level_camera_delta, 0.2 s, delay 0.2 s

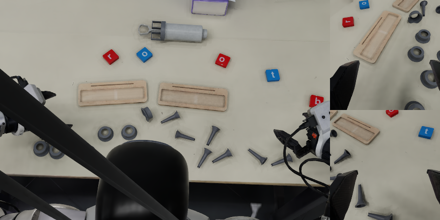R 285 850 341, -49 56 67, 85 13 51, 83. L -238 848 373, 74 53 42, 49 1 -87, 83. Camera 955, 0 91 40, 100 0 0

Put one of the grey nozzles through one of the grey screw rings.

R482523478486492485450 L476524480492501513460
